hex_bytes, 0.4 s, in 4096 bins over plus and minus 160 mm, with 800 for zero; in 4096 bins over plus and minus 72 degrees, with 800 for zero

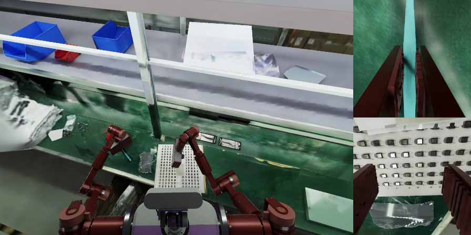R -47 1095 501, -23 97 2, -7 1 -100, 45. L -420 1185 612, -1 100 -1, 73 1 68, 7. Camera 1217, -2 79 62, 100 2 0

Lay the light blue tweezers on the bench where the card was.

8008008008008008008657B58317958038047DCFFF
